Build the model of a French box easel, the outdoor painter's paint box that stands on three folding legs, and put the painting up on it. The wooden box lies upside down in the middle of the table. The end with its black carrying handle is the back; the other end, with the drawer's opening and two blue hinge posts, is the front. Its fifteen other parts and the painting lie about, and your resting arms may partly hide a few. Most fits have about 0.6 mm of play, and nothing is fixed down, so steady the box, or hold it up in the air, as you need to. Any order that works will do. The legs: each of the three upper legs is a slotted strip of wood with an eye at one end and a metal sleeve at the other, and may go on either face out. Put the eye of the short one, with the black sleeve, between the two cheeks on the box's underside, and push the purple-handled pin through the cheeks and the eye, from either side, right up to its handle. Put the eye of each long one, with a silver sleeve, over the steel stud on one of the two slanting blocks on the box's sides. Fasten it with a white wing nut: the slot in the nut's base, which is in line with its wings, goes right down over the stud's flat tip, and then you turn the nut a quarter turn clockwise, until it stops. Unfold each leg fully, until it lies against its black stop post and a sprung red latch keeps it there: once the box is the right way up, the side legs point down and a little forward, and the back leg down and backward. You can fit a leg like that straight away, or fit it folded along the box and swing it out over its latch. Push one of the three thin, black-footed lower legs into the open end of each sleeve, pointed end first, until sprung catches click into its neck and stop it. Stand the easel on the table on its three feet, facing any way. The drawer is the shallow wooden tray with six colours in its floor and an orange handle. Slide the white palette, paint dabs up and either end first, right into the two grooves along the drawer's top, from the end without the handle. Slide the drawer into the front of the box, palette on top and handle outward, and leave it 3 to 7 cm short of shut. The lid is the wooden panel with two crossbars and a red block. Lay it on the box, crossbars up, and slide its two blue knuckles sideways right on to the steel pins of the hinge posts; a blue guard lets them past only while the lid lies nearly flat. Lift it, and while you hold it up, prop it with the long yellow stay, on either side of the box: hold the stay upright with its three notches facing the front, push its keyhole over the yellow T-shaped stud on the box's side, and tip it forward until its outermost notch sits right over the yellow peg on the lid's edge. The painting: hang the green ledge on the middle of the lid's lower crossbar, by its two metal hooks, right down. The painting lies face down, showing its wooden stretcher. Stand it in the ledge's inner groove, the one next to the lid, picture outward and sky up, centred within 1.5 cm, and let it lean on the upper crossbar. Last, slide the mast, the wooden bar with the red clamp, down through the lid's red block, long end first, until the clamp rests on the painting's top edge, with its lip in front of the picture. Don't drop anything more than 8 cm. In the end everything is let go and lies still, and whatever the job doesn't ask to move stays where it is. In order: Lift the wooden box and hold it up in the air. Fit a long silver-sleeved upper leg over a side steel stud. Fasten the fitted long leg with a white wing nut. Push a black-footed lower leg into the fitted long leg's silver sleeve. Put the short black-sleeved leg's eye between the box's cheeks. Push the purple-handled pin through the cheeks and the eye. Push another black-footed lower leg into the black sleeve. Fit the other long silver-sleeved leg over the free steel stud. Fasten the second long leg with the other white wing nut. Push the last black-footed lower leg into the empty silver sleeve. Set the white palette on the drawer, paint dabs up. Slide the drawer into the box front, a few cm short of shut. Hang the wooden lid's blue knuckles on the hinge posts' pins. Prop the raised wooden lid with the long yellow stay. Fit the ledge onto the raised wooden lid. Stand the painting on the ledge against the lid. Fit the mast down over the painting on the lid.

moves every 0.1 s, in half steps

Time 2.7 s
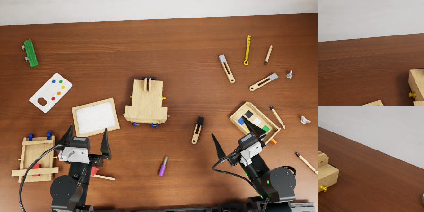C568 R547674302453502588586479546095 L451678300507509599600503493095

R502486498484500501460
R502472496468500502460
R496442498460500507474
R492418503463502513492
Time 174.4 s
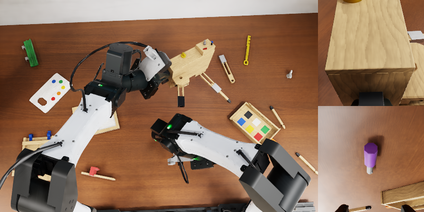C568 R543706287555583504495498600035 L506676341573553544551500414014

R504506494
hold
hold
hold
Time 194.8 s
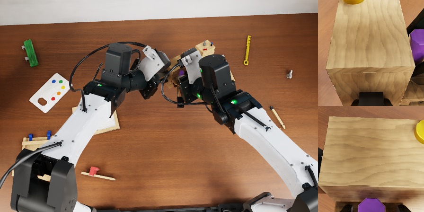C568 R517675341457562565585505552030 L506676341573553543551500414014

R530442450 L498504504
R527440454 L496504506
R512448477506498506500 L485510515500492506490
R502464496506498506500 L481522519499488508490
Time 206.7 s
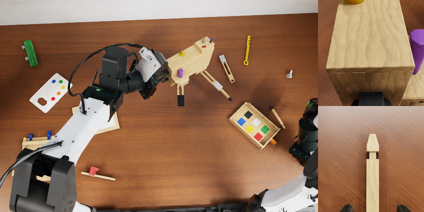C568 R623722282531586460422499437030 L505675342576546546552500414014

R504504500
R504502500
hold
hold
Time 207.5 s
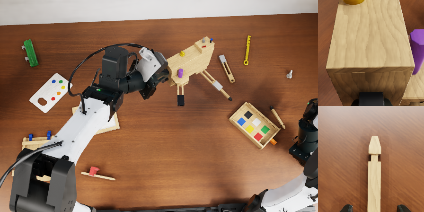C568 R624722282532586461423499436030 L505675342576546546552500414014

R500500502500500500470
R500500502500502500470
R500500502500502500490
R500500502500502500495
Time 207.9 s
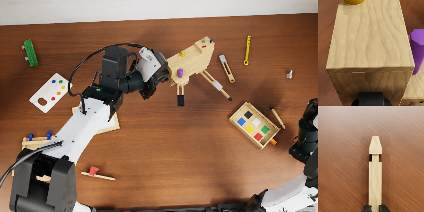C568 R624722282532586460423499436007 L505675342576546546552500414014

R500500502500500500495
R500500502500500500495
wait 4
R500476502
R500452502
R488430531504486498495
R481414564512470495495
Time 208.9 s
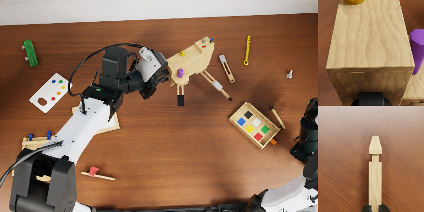C568 R622717281530585457425493434007 L505675342576546546552500414014

R468420583514458495495
R458432581512452497495
R470456554508466497494
R466460551508464499494
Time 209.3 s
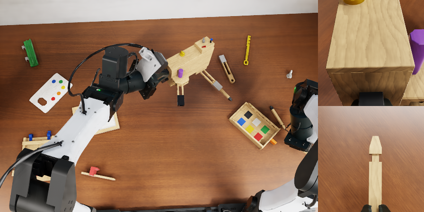C568 R616709291538586466440495420007 L505675342576546546552500414014

R458456553508460499494
R443450563508450499494
R439448565510448499494
R436452559508448499494
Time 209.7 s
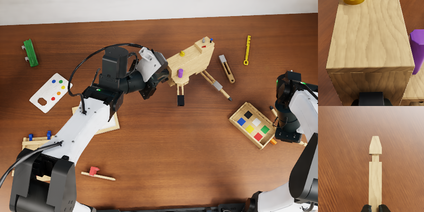C568 R607705300545586477461495408007 L505675342576546546552500414014

R434454555508448501494
R430454549508448501494
R427454546508448501494
R425454542508448501494
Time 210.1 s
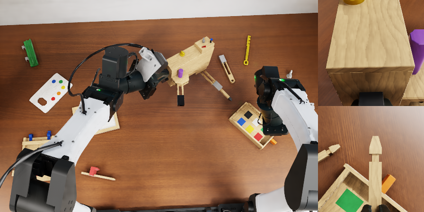C568 R595701307549587490488495401007 L505675342576546546552500414014

R423456540506448502494
R420456534506448502494
R418456530508446501494
R418456526508446501494
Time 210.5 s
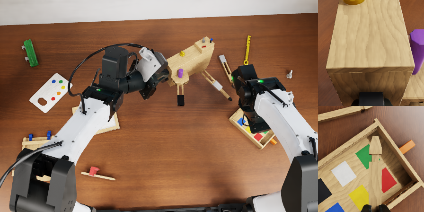C568 R582697311549587503515495401007 L505675342576546546552500414014

R417456522508448501494
R417456518506448502494
R417456514506448502494
R417456510508448503494
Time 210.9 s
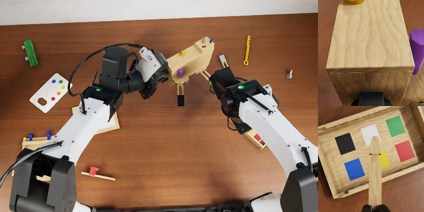C568 R569694313546587516541494409007 L505675342576546546552500414014

R416456506508446503494
R416456502508446503494
R414458499508446503494
R413458495508448503494
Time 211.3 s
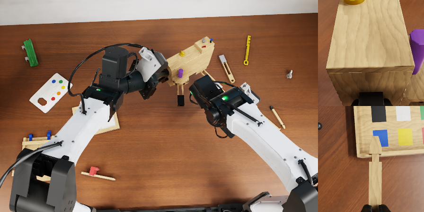C568 R555691312540587528565494424007 L505675342576546546552500414014

R413456493508448503494
R415456490508448505494
R417456486508446505494
R418456480506446506494
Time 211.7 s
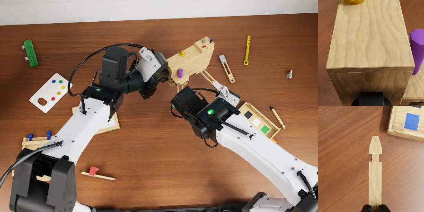C568 R543688309532587537583494444007 L505675342576546546552500414014

R418456476506446506494
R418456474506446506494
R422458474506448506494
R440464482507462508494
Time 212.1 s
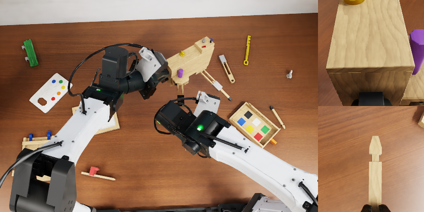C568 R531685305523586545594492467007 L505675342576546546552500414014

R447464484507466508494
R451464484507468510494
R449462484507466510494
R457464487505472510494
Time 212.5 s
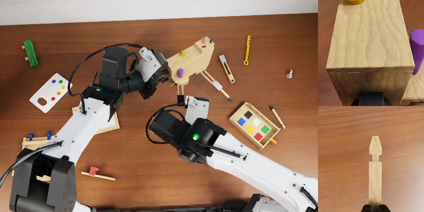C568 R525683303517586548598492481007 L505675342576546546552500414014

R459466493505474510494
R462468499505476510494
R462470499505478510494
R464470499503478510494
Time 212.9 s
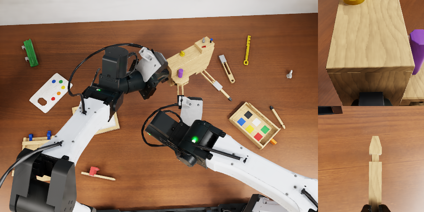C568 R522682303513585550599491490007 L505675342576546546552500414014

R464472497503478510494
R464474499503478510494
R468476496503480510494
R472476496501486510494
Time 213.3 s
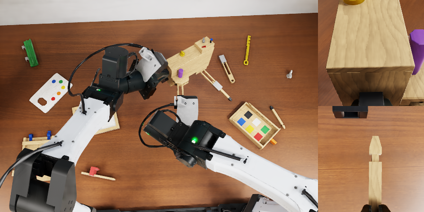C568 R520681304509585552600491496007 L505675342576546546552500414014

R477478494501488510494
R477478494501492510494
R481480493501492510494
R481480493501492510494
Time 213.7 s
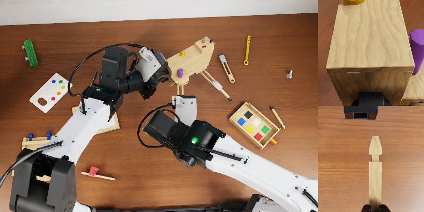C568 R518680303507585552600492499007 L505675342576546546552500414014

R486484495501494508494
R490486497503496508494
R494488498502498506494
R498494500
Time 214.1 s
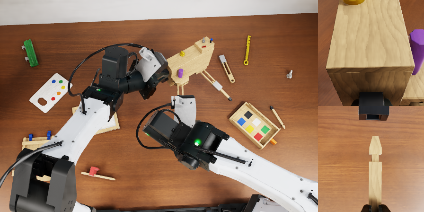C568 R517678303503585552600496501007 L505675342576546546552500414014

hold
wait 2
R500502506
R501502512500504502494
R501502516
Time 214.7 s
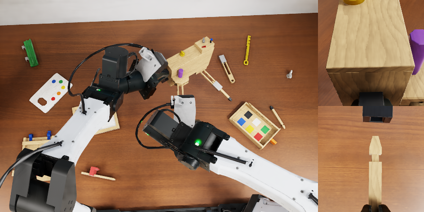C568 R516678303502585553600497501007 L505675342576546546552500414014

R501504516500504504494
R503506514
R507508510
R508510505
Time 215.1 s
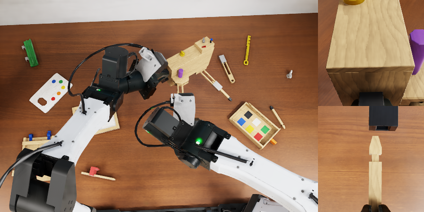C568 R515677304500584554600500501007 L505675342576546546552500414014

R508510505
R508510505
R508510505
R508510503
R506510502
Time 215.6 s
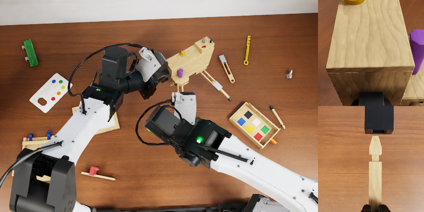C568 R516677305500584554600500500007 L505675342576546546552500414014

R504510500
R504508498
R502508498
R502508498
R502508498
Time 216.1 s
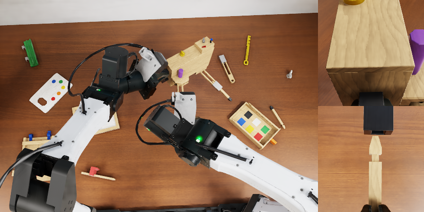C568 R516678305501585553600499500007 L505675342576546546552500414014

R502506498
R502504498
R502504498
hold
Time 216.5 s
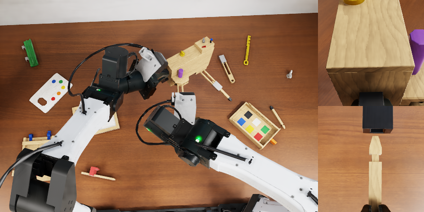C568 R516678305501585553600499500007 L505675342576546546552500414014

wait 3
R500500502
hold
R500500504
R500500506
R500500506
R500498506
R498498506
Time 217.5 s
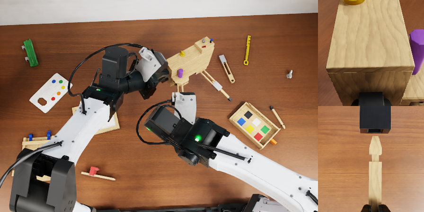C568 R516679305502585553600498500007 L505675342576546546552500414014

R499498508
R499498508
R497496508
R497496508
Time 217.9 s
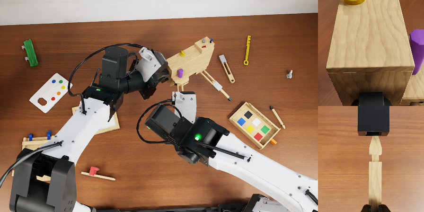C568 R517679306502585552600498499007 L505675342576546546552500414014

R497496512
R497494514
R495492514
R495492516
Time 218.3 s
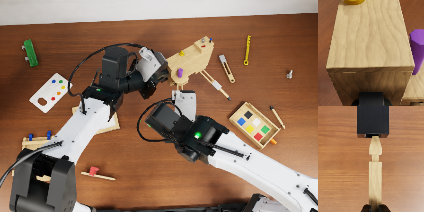C568 R517680307502585552600498500007 L505675342575546547553500415014

R495490518
R495490516 L504498496
R495488514 L506498496
R495488512 L504498494
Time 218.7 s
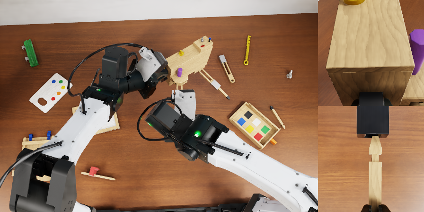C568 R517680307502586552600497500007 L505676343575546548553501415014

R495488512 L504498494
R495488512 L506498494
R495488512 L506498494
R497488512 L504498496
R499488510 L504498496
R501490508 L506498494
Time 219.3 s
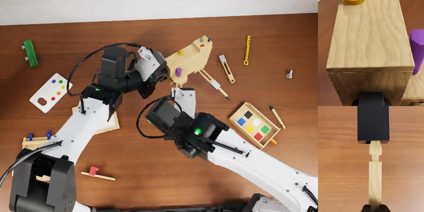C568 R516679309501585552600499500007 L505675342575546547553501415014

R500494504 L504500496
hold
hold
L498502502
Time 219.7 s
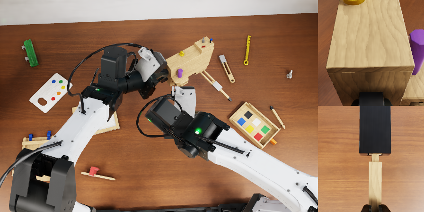C568 R516678309501585553600499500007 L505675342577545546551500414014

L498502502
L498502504
L498502502
L498502502
L498502502
L498502502
R500500504 L498502502
R501500510 L498502502
R499500514 L498502502
R499500518
R498498520
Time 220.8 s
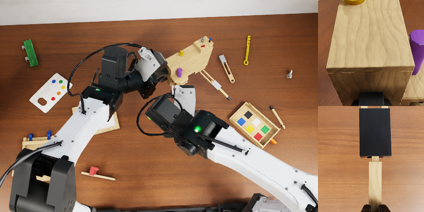C568 R516679311502585553600498500007 L505675342576546547553500415014

R498496522
R496496522
R496496522
R496494524 L504498496
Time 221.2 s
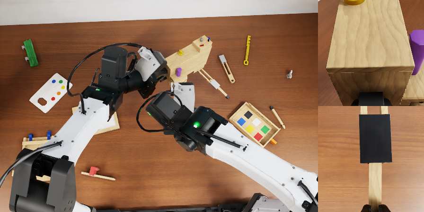C568 R516679312502585552600497501007 L504676343574547548554501416014

R498494526 L504498496
R498494530 L506498494500506498490
R498492532504502504494 L507498491498506496490
R500492530504504504494 L507496491498508496490
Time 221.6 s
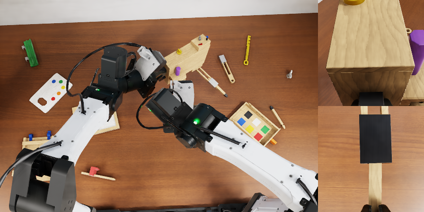C568 R516680313501586551600498502007 L503676344573547550556502417014

R502492528506504504494 L509496489498508496490
R502492526506506502494 L511496489498510496490
R502492524506506502494 L511496489498508496490
R503496514 L502496502
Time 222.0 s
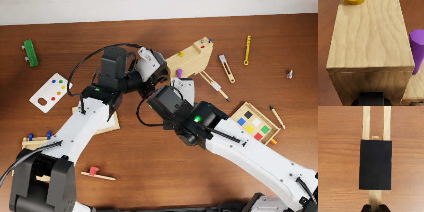C568 R516679315500585552600499502007 L505676342576546546552500415014

R503496514 L500498504
R503496512 L500498504
R503496510 L500498504
R502498506 L500498504
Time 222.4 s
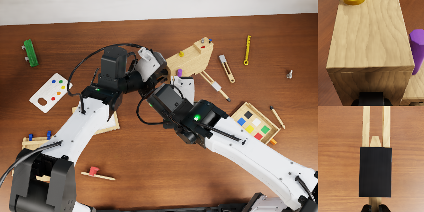C568 R516679316500585552600499501007 L505675342576546546552500415014

R502498506 L500498504
R502498504
R502500504
hold
hold
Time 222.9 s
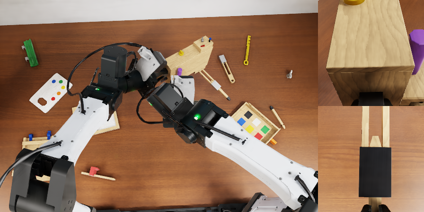C568 R516678317500585553600499500007 L505675342576546547552500415014

hold
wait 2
R502500500500500500519
R502500500500500500519
R500500498498500500513
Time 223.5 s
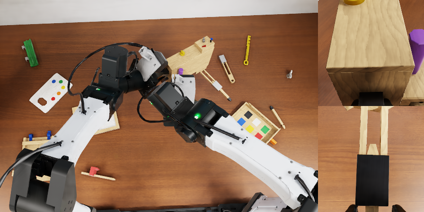C568 R517678318502584554600499499024 L506675342577545545551500414014

R498502494 L494506502
R491502489496496502500 L488506507
R491500489496496502500 L485508511500492504490
R490484477496494502500 L485508511500492504490
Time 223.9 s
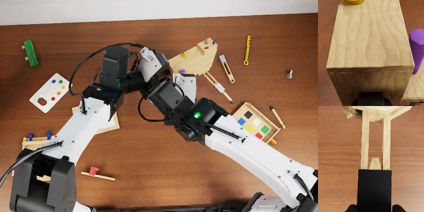C568 R517678318503584554600497498024 L507674341578545544549499413014

R489466467496496504500 L485508511500492504490
R485448463498496506500 L487508511500494504490
R483436463503498510500 L490508507500494504490
R486448475505498512500 L492506505
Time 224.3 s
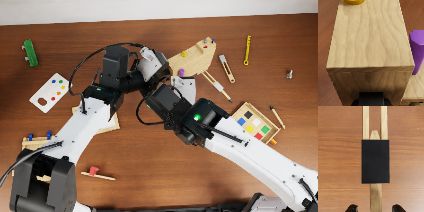C568 R517674313504586551600495500024 L506675341577545545551500414014

R491462485505500512500 L494506502
R495478490503500508500 L496504500
R495482490502500506500 L498504500
R493482490502500506500
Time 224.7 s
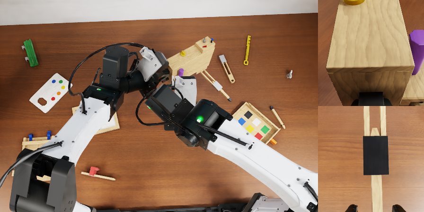C568 R517672313503585552600497500024 L506675342576546546552500414014

R493482492502500506500
R496484494502500506500
R498490496
R498496496
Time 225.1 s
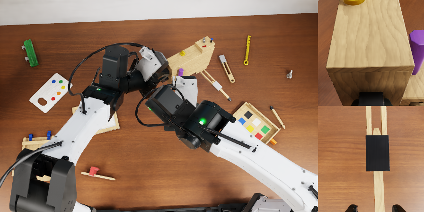C568 R516670312501585553600499500024 L506675342576546546552500414014

hold
hold
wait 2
R529498508498500500500
R555494516496500500500
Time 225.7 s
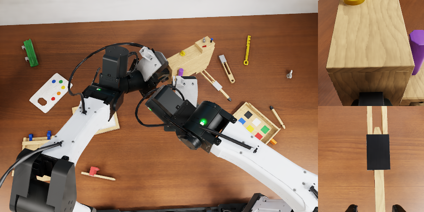C568 R517669312500585553600500499024 L506675342576546546552500414014

R570492519494500498500
R581510516492496497500 L498474506504500506490
R583530512488494495500 L497446512509500511490
R579538508488492495500 L498418522515500515490
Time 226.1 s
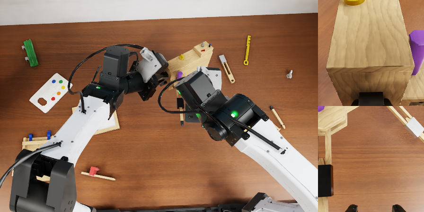C568 R531666316501585553600502496024 L505676341574552543552497415014

R577540506490490495500 L497394534532502520490
R578544502490488497500 L494400533536502523490
R574544498490488497500 L492420525534502525490
R574544494492486499500 L488430521532502530490
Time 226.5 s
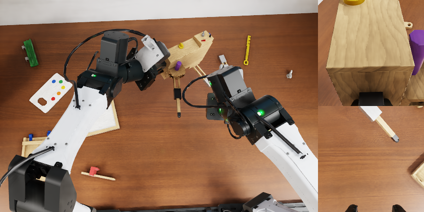C568 R544669318501585552600502495024 L502667344568556548551511415014

R573546490494486498500 L485430519532502532490
R569548489494486498500 L489432517532504530490
R567550485496484498500 L491434515532506532490
R569552481498484498500 L491440509530506532490
